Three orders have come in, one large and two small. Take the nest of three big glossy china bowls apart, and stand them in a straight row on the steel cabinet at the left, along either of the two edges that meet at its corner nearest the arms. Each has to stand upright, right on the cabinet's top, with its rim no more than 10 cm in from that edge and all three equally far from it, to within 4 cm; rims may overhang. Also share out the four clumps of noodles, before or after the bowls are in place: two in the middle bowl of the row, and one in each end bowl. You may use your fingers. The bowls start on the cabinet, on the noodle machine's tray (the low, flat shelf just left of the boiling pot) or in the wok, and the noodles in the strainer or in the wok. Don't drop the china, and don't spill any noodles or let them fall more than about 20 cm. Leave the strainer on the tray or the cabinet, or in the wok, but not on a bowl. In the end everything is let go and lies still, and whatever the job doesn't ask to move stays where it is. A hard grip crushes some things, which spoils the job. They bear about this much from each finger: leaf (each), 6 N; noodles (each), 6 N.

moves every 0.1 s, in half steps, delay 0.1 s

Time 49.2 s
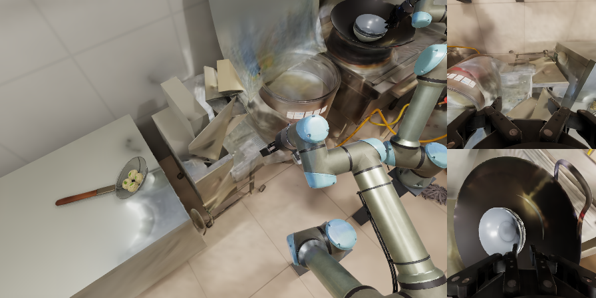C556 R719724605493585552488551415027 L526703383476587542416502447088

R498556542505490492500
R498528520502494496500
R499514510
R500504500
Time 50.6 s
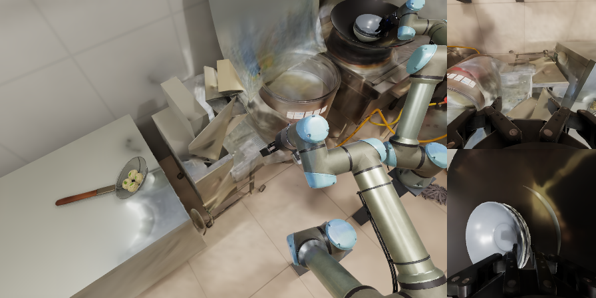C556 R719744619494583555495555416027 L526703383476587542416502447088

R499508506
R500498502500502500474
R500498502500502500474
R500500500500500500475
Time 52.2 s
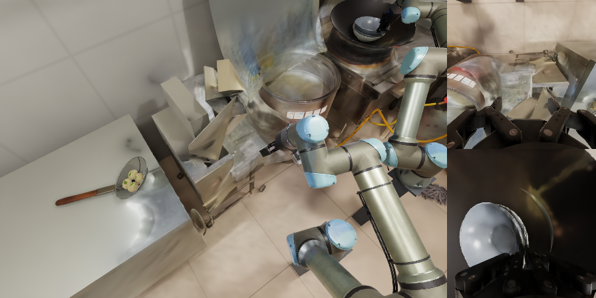C556 R719739618493594535495534406005 L526703383476587542416502447088

R500498500500500500518
R500498500500500500518
R502500500500500500507
R502512504
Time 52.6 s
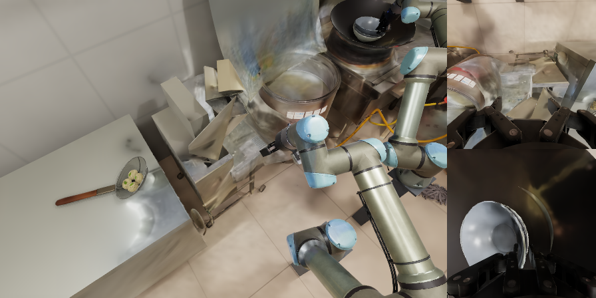C556 R719739618493594535495534406023 L526703383476587542416502447088

R501522508
R499532512
R499536512
R497526508
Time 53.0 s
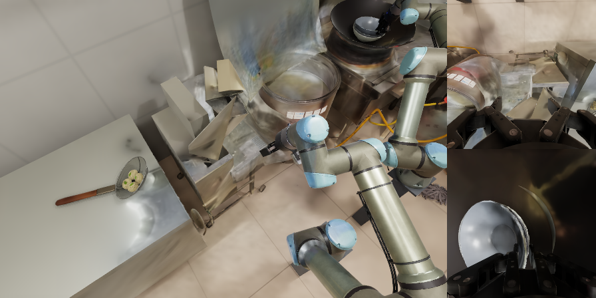C556 R719743619493593535495535406023 L526703383476587542416502447088

R500516502
R500506500500500500478
R500504500500500500478
R500500500500500500479
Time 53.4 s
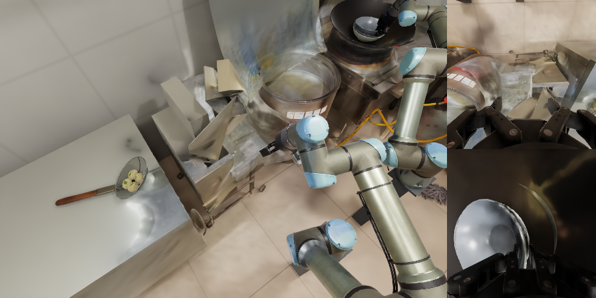C556 R719744620493594535495534406015 L526703383476587542416502447088

R500502500500500500493
R500480496504500498495
R501460490508500497495
R500426482515502493495
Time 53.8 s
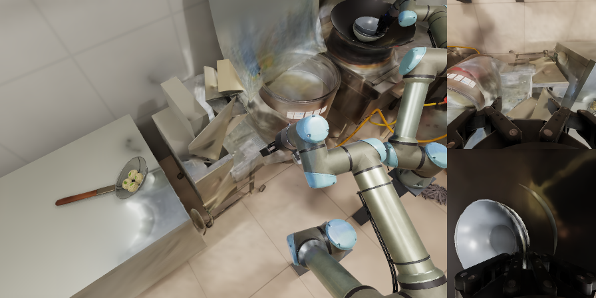C556 R719743619493593536495535407006 L526703383476587542416502447088

R500408478517502492495
R500402456513502493495
R500406438509500495495
R500424434
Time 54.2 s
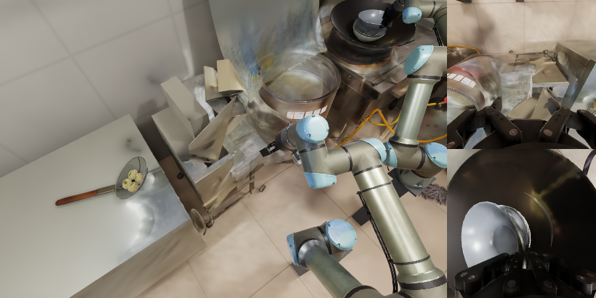C556 R718729614497590543496543410006 L526703383476587542416502447088

R501440446
R503468472
R501484488
R502496500
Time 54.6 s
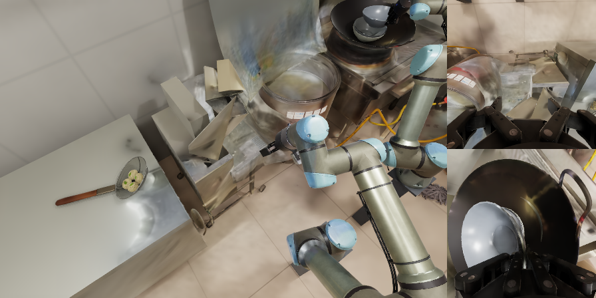C556 R718720605498590544497544410006 L526703383476587542416502447088

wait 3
R494498481
R483496462502498500495
R465492420504496500495
R451488395506494501495
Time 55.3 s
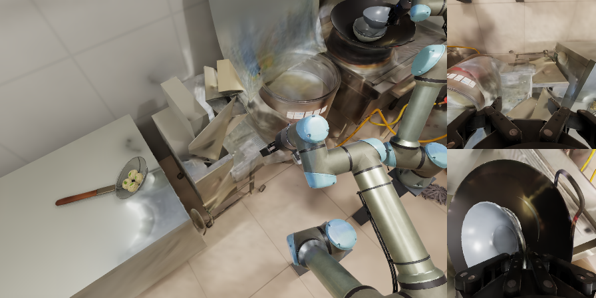C556 R717719601498590544497544410006 L526703383476587542416502447088

R440488368506494501495
R438488366506494501495
R434490363504492500495
R432492365504490498495
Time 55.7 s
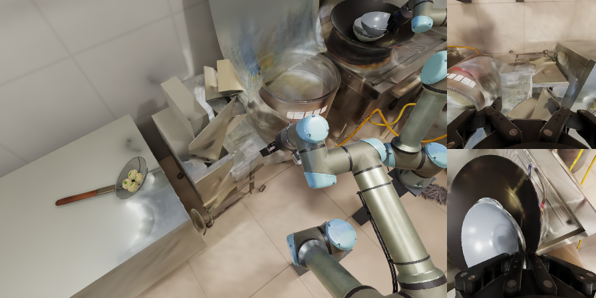C556 R706718575496588547501547412006 L526703383476587542416502447088

R426498367504486498495
R422502368504482500495
R417508374504478500495
R413510376502476500495
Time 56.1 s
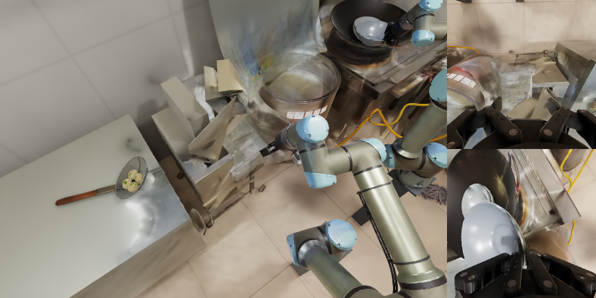C556 R694718555492587548508549413006 L526703383476587542416502447088

R409514377502474500495
R409514379502472500495
R405520381500468500495
R402522383500466500495
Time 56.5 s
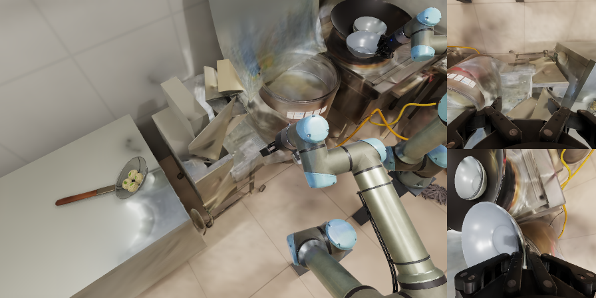C556 R678721533484587547522550416006 L526703383476587542416502447088

R400524384500466500495
R400524384500466500495
R400522386500464500495 L513506511503492494460
R398524386500464500495 L526512520503484486460
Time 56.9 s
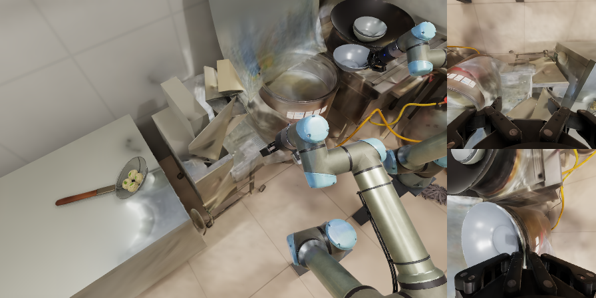C556 R660725512474587543540550423006 L526703383476587542416503446087

R396524388500464500495 L549522539506470476460
R394524390500464500495 L560528548507462468460
R393520392500462500495 L571534557507456465472
R391522392500462500495 L571534557507456465480
